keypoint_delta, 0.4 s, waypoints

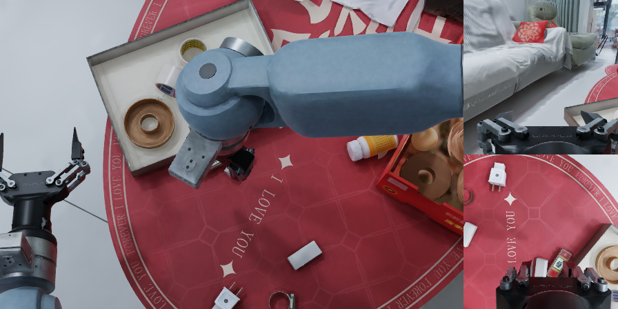R -17 1007 259, -2 100 -2, -87 -1 50, 48. L -281 974 308, -8 29 95, 100 1 8, 104. Camera 1101, 0 96 27, 100 0 0

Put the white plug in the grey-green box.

R519515344484497467486498486
